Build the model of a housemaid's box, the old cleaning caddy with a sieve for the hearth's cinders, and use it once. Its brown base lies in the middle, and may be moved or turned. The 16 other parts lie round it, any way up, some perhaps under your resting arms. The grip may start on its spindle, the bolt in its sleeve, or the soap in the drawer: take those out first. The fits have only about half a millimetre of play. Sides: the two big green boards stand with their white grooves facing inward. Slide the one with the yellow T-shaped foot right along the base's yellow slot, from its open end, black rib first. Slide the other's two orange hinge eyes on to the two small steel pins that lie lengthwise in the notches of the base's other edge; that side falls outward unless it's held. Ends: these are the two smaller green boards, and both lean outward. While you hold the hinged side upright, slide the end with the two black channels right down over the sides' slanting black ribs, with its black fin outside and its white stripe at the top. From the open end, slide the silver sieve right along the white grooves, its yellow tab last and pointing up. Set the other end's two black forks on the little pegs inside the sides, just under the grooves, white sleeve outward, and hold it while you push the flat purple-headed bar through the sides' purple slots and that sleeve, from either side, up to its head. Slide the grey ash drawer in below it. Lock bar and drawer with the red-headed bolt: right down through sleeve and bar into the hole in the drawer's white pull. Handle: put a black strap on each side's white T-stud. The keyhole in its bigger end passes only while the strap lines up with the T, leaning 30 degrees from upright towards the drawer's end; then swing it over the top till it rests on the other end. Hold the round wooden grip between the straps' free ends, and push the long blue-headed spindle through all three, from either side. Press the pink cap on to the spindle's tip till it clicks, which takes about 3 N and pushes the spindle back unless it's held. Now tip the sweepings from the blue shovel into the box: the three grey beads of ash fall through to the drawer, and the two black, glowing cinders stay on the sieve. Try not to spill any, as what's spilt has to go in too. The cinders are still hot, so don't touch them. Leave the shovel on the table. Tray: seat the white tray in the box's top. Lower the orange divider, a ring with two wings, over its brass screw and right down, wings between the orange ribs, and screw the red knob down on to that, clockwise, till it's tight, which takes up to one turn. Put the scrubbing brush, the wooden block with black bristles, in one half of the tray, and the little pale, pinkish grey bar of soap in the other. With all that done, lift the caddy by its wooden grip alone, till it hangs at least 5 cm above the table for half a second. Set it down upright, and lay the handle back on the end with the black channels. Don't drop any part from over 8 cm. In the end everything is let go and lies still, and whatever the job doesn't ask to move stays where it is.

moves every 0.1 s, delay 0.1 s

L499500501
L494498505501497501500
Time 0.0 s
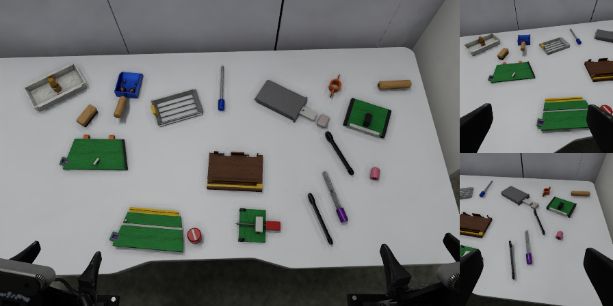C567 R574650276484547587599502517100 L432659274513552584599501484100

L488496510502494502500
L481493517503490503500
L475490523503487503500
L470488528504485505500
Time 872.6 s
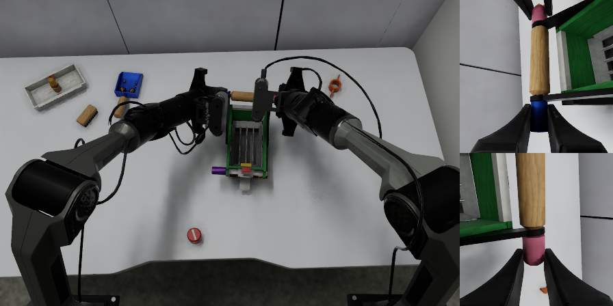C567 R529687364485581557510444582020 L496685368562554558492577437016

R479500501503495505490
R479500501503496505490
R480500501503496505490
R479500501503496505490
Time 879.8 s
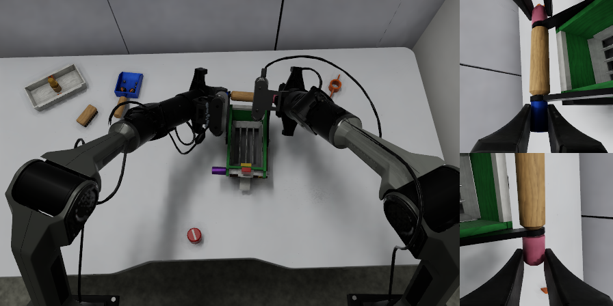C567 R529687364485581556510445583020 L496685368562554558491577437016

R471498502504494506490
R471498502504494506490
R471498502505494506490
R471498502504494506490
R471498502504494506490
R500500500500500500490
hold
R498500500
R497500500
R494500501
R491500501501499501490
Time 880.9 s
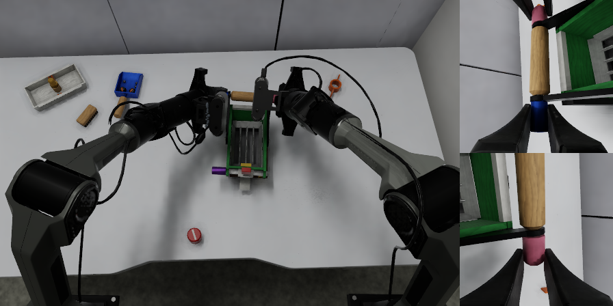C567 R529687364485581556510445583020 L496685368562554558491577437016

R488500501502498502490
R485499501502498503490
R483499502503497503490
R480499502503497504490
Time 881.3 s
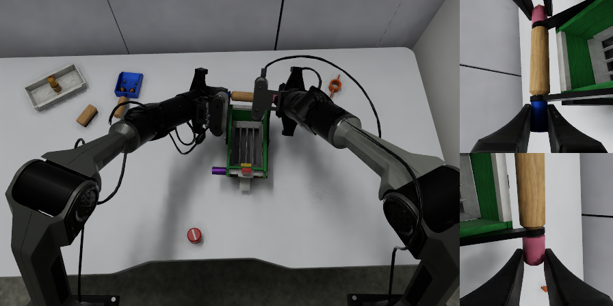C567 R529687364486582556511445583020 L497685367562553558491577437016

R477499502503496504490
R475499502504496505490
R472498502504495505490
R470498502504495505490
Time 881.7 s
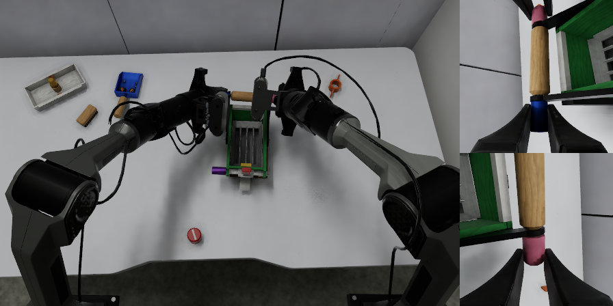C567 R529687364486581556511445583020 L496685368562554558491577437016

R470498502504495505490
R470498502504495506490
R470498502504494506490
R471498502504494506490
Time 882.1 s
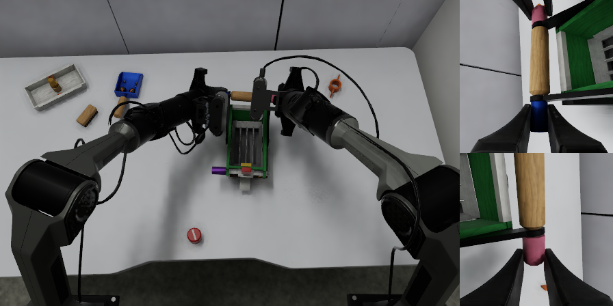C567 R529687364487582557511445582020 L496685368562554558491577437016

R471498502504494506490
R471498502504494506490
R471498502504494506490
R471498502504494506490
R471498502504494506490
R471498502504494506490
R471498502504494506490
R470498502504494506490
R471498502504494506490
R500500500500500500490
hold
R498500500
R497500500
R494500501501499502490
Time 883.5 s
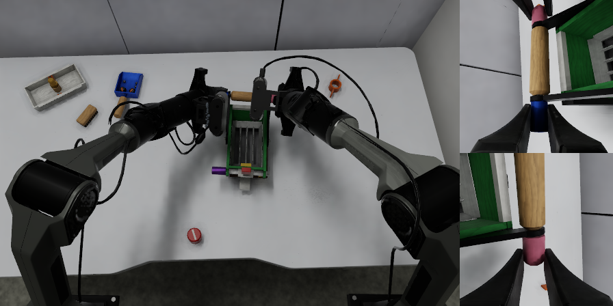C567 R529687364488582556511445583020 L497685368562553558491577437016

R491500501501498502490
R488500501501497503490
R485500501502497503490
R483499502502496504490
R480499502503496505490
R478499502503495505490
R475499502504495506490
R472498502504494506490
R469498502504493507490
R470498502504494507490
R470498502504494507490
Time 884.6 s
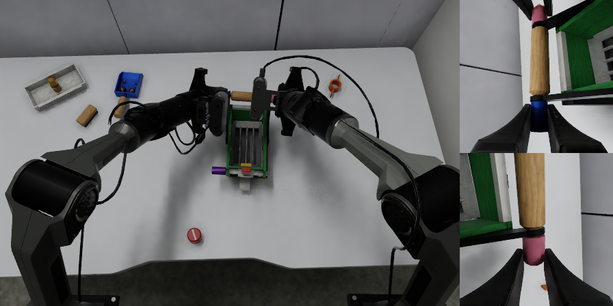C567 R529687364488582556511445583020 L496685368562553558491577437016

R470498502504494507490
R470498502504494507490
R470498502504494507490
R470498502504494507490
R470498502504493507490
R470498502504493507490
R470498502504494507490
R470498502504494507490
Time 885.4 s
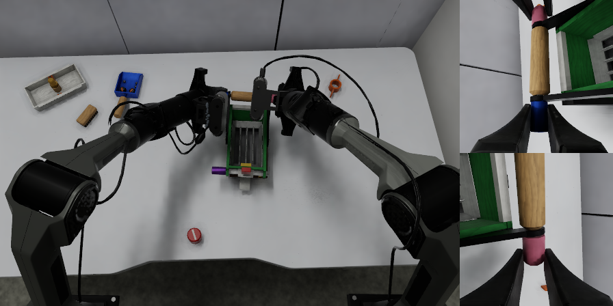C567 R529687364487582556511445583020 L496685368562553558491577437016

R470498502504494507490
R470498502505494506490
R470498502505494507490
R500500500500500500490
hold
R498500500
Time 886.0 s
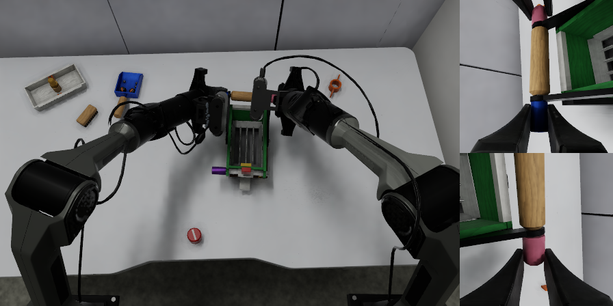C567 R529687364487582556511445583020 L496685368562553558491577437016

R497500500
R494500500501499501490
R492500501501498502490
R489500501502497503490
R486500501502496504490
R484500501503496504490
R481499501504495505490
R479499501504495506490
R476499501504494506490
R476499501504494506490
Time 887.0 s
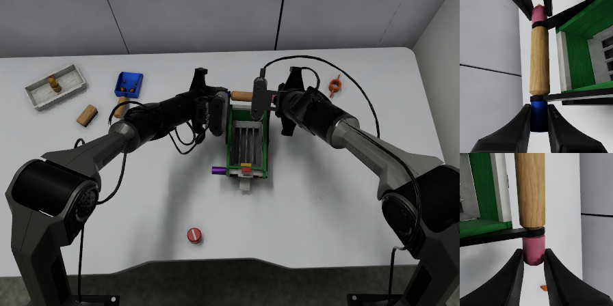C567 R529687364487581556510445583020 L496685368562553558491577437016

R477499501504494506490
R477499501504494506490
R477499501504495506490
R477499501504495505490
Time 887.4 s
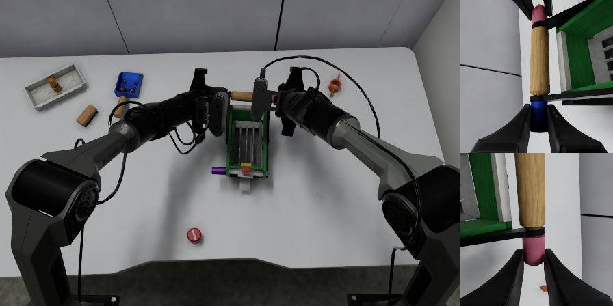C567 R529687364486581557510444582020 L496685368562553558491577437016

R477499501504495505490
R477499501503495506490
R477499501503495506490
R477499501503494505490
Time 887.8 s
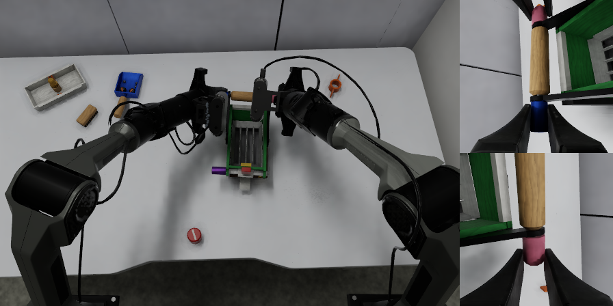C567 R529687364486581557510444582020 L496685368562553558491577437016

R477499501503495505490
R477499501504495505490
R477499501504495506490
R477499501503495505490
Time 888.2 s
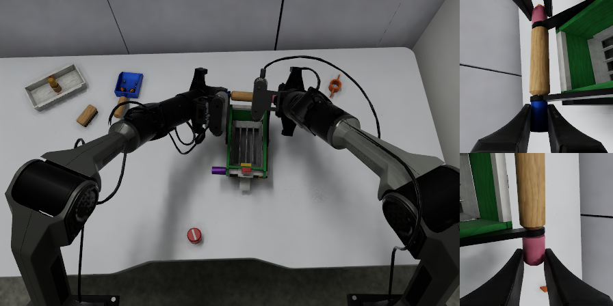C567 R529687364486581557510444582020 L496685368562553558491577437016

R500500500500500500490
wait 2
R497500500
R495501500
R492500501501499502490
R490500501501498503490
R488500501502497503490
R485500501502496503490
R483499502502496504490
R481499502503496505490
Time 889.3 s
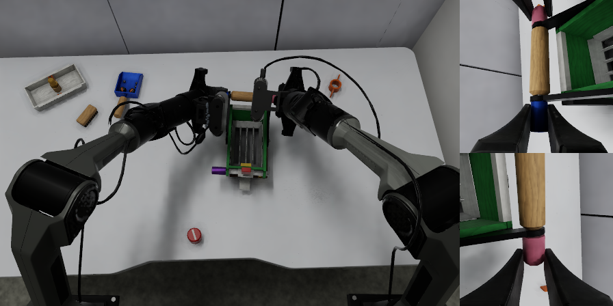C567 R529687364486581557510444582020 L497685368562553558491578437016

R479499502503495505490
R476499502503495506490
R474498503504494506490
R474498502504495506490
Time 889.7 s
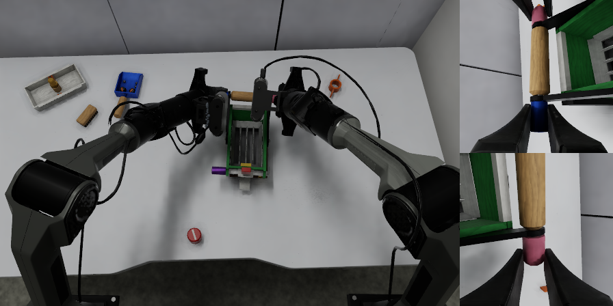C567 R529687364486581557510444582020 L497685368562553558491578437016

R474498502504495506490
R474498502504495506490
R475498502504495506490
R475498502504495506490
R474498502504494506490
R474498502504494506490
R475498502504494506490
R475498502504495506490
R475498502504495506490
R475498502504495506490
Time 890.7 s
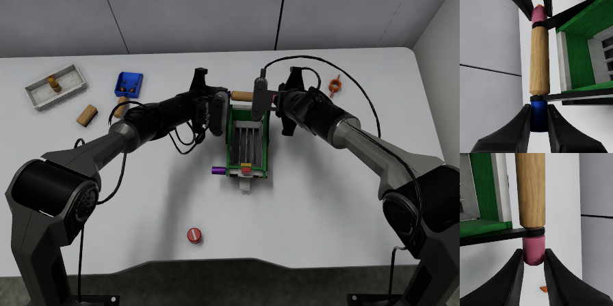C567 R529687364486581556510444583020 L497685368562553558491578437016

R475498502504495506490
R475498502504495506490
R500500500500500500490
hold
R498500500
R497500500
R495500500
R492500501501498502490
R489500501501498503490
R486500501502497504490
R484499501502497504490
R481499502503496505490
R479499502503496505490
R476498502503495506490
R473498502504495507490
R471498502504494507490
R471498502504494507490
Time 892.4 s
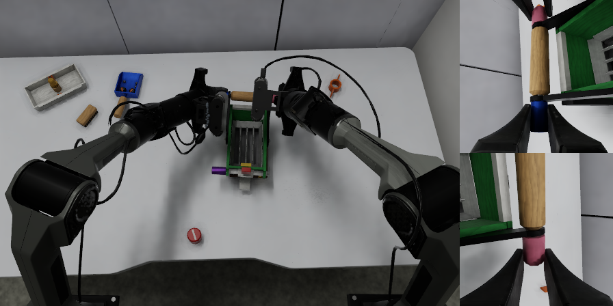C567 R529687364486581556510445583020 L497685368562553558491578437016

R472498502504494507490
R472498502504494507490
R472498502504494507490
R472498502504495507490
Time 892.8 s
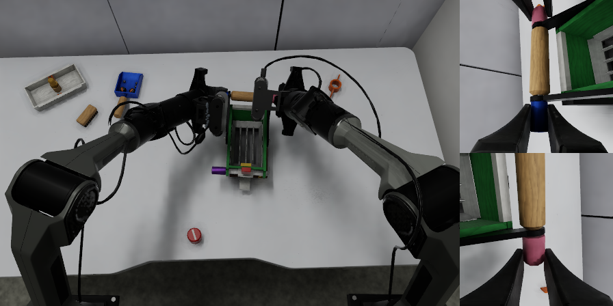C567 R529687364485581556510445583020 L496685368562553558491578437016

R472498502504495506490
R472498502504494506490
R472498502504494506490
R472498502504494506490
R472498502504495506490
R472498502504495506490
R472498502504495506490
R472498502504494506490
R500500500500500500490
hold
R498500500
R497500500
R494500500
R492500501501499502490
R489500501501498503490
R487500501502498503490
